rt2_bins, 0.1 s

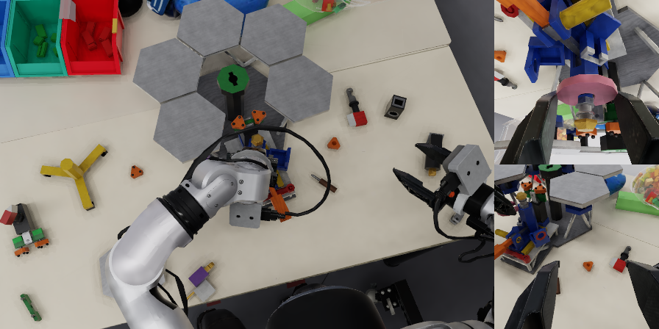R 264 -226 206, 78 51 -37, 55 -84 0, 52. L 341 -1 136, 46 -18 -87, 35 94 -1, 41. Camera 83 70 929, 30 -7 -95, -22 -98 0

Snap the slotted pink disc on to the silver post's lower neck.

0 128 128 128 128 128 128 96 128 128 128 128 128 128 255
